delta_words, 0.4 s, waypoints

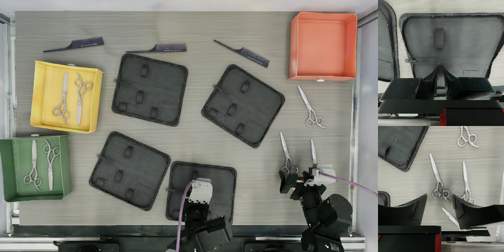R 351 797 -179, 1 72 69, 100 1 -2, 68. L 28 824 -273, 3 91 41, 99 2 -12, 18. Camera 844, 2 100 -3, 100 -2 0

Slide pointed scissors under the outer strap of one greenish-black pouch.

R right 0 tipaway 0 open 1 L right 6 up 10 away 10 cw 2 close 6
